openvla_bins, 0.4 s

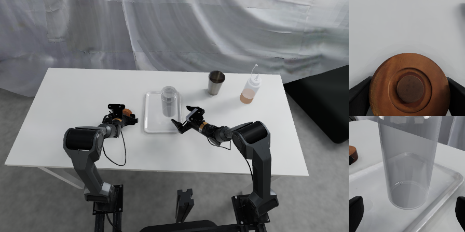R 34 -7 1023, -69 -43 59, 70 -62 36, 99. L -256 0 1077, 2 -27 96, 100 3 -1, 79. Camera 950, 0 -50 -86

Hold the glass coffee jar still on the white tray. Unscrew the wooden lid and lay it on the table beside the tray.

128 128 128 128 128 128 255 128 128 128 128 128 128 255
